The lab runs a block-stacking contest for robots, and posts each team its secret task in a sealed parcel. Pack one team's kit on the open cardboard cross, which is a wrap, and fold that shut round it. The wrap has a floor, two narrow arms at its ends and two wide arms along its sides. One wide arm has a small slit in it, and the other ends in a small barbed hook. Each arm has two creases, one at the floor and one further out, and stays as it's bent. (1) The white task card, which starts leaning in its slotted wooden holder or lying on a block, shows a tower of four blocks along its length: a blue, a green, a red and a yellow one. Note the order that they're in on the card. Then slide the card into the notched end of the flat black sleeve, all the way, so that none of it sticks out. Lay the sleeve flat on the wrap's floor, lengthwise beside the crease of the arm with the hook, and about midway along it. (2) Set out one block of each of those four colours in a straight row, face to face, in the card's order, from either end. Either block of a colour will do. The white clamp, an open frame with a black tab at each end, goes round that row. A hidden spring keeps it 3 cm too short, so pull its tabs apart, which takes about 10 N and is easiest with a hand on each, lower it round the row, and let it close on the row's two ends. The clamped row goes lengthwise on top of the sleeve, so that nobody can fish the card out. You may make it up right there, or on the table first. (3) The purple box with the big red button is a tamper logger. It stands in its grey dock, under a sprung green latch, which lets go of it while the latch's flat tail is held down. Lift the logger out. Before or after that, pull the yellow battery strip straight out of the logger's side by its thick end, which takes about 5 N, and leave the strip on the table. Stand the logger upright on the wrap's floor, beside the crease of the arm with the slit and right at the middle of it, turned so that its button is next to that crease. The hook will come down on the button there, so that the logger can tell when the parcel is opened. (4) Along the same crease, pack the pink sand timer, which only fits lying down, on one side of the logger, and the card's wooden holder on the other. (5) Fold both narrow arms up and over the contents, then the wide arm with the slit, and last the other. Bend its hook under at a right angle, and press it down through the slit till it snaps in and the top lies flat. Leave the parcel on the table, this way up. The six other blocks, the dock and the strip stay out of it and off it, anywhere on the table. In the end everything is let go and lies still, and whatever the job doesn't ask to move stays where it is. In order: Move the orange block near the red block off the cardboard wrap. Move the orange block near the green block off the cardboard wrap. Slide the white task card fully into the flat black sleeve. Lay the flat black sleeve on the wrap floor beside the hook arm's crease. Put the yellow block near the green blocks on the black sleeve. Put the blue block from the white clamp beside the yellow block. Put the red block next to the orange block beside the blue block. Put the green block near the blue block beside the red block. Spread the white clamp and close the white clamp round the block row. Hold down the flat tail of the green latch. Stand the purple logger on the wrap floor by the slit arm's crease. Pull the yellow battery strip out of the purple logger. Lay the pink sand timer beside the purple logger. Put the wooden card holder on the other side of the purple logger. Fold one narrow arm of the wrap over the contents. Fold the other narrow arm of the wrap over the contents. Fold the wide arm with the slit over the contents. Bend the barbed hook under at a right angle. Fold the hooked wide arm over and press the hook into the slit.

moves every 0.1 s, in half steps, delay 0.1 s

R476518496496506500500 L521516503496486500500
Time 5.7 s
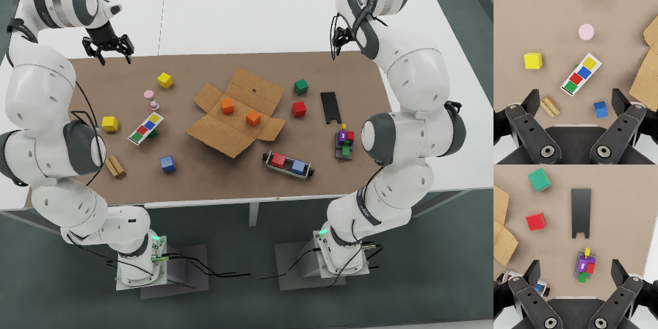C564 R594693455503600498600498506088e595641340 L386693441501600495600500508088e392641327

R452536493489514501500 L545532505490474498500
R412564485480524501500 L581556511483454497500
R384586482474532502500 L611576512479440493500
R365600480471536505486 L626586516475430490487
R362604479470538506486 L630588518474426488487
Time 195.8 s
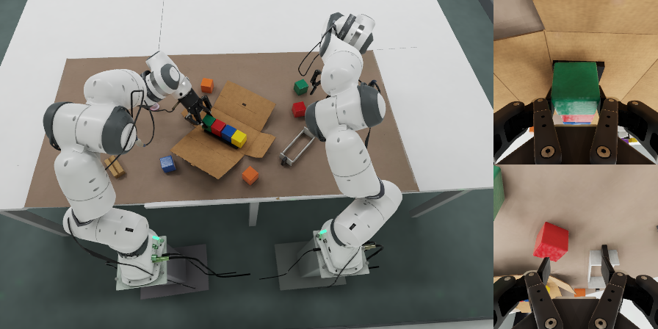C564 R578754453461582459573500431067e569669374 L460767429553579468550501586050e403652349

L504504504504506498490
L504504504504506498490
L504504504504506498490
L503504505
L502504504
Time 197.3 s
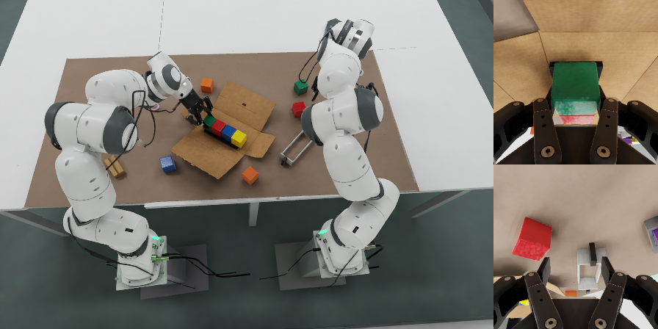C564 R579754442466584457575496434067e565664367 L461767429552579468553499585051e404652350

R473494404500498513476 L500500500500500500513
R481498449500502513476
R494500479500502509491
R501500488
R498500492
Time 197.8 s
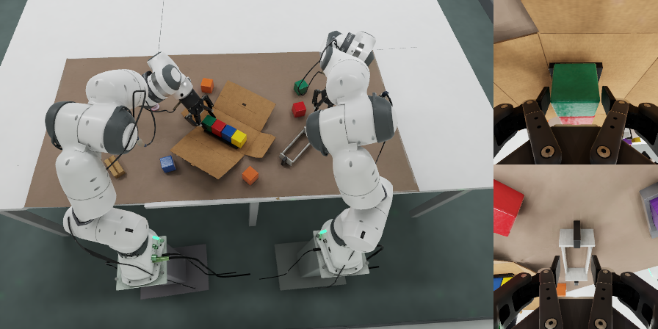C564 R576754428464583457576499435042e566654354 L461768429552579468553499585066e404653350

R497500495
R496500496
R496498497
R496498497
hold
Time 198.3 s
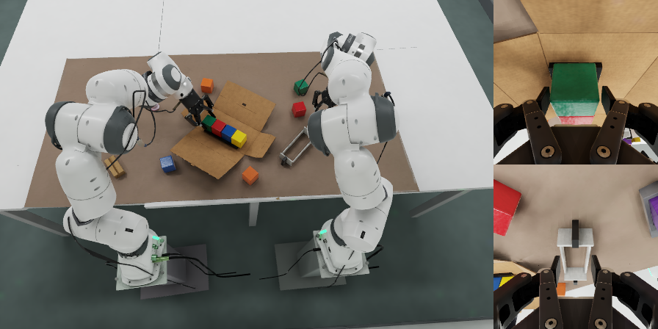C564 R576754428463582457576500435042e567653354 L461768429552579468553499585066e404653350

L492476502
L485454505
L478422509501502502500
L470398506499504503500
L495408485504520513500
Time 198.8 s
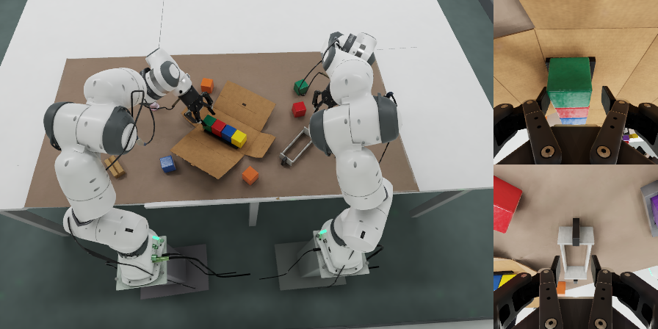C564 R576753427462582457576501435042e568653353 L461762431553579469553497585066e404652349

L521434461510536524500
L558466438519552533500
L588488425523560538500
L601500421529564537476
L599504426535564534476
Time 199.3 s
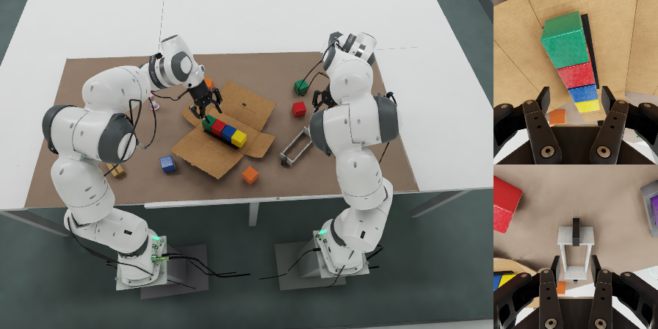C564 R576753427462582457576501435042e568653353 L470752424535587466575496567066e407649343

L594504433539564530476
L589502436543564528490
L585500438545566522500
L584498436547566519500
L583498434549566514500
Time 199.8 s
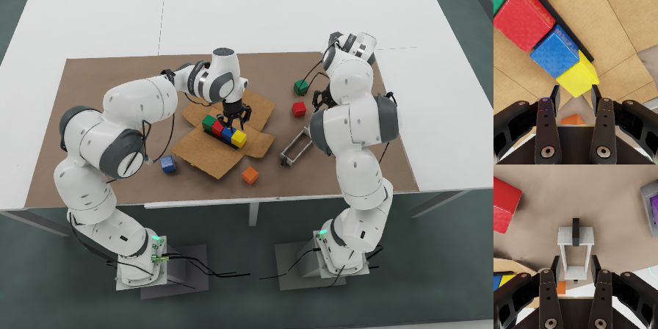C564 R576753427462582457576501435042e568653353 L493753410508597479596498528042e415648337

L581500433549568509500
L581500433549570505500
L579500434549570500500
L580498436549570496500
L582498435550570493500
